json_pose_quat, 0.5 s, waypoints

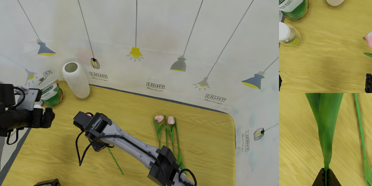R 218 135 91, 3 4 -100, 64 -77 -1, 4. L 257 359 270, 46 0 -89, 1 -100 0, 94. Camera 25 -14 895, 50 1 -87, 7 -100 2
{"right": {"position": [0.218, 0.135, 0.091], "rotation": [0.014, -0.940, -0.341, -0.022], "gripper": 0.004}, "left": {"position": [0.257, 0.359, 0.270], "rotation": [0.001, 0.971, 0.005, 0.238], "gripper": 0.094}}

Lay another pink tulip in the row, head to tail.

{"right": {"position": [0.225, -0.059, 0.093], "rotation": [0.001, -0.986, -0.169, -0.010], "gripper": 0.001}, "left": {"rotation": [0.002, 0.971, 0.004, 0.238]}}
